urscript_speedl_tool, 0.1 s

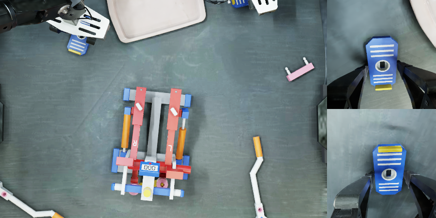R 223 857 307, 1 100 0, -24 0 97, 45. L -182 856 207, 0 100 -1, 94 -1 -33, 46. Camera 871, 2 100 3, 100 -2 0

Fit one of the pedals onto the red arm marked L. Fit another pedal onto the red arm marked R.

speedl(in_tool([-0.005, -0.005, -0.083, 0.00, 0.00, 0.00]), a=5) # right
rq_move(111) # right
speedl(in_tool([0.003, -0.004, -0.092, 0.06, 0.01, 0.00]), a=5) # left
rq_move(114) # left
